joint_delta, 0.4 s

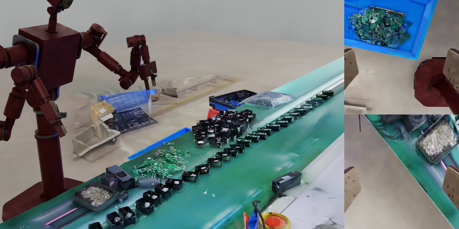R joints 152 -59 -87 -115 41 130 -23, 488 -413 227, 46 3 -89, 57 -78 27, 74. L joints 22 77 -66 -110 -39 140 -42, 471 412 218, 16 1 -99, 0 -100 -1, 74. Base. Head 0 40. Camera 1538 -1575 854, -40 85 -34, 91 42 0

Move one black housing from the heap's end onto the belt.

B520502480
